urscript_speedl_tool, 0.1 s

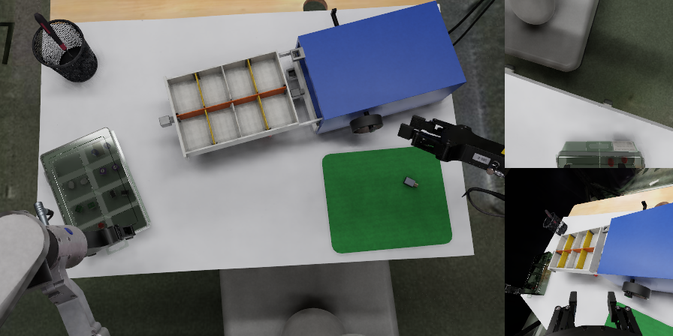R 236 613 165, -77 42 48, 63 64 45, 39. L -235 724 4, 7 100 5, -92 8 -39, 60. Camera 816, 0 98 17, 100 0 0

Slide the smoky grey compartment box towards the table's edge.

speedl(in_tool([0.000, 0.000, 0.000, 0.00, 0.00, 0.00]), a=5) # right
rq_move(105) # right
speedl(in_tool([0.001, 0.008, 0.066, -0.01, 0.00, -0.05]), a=5) # left
rq_move(34) # left
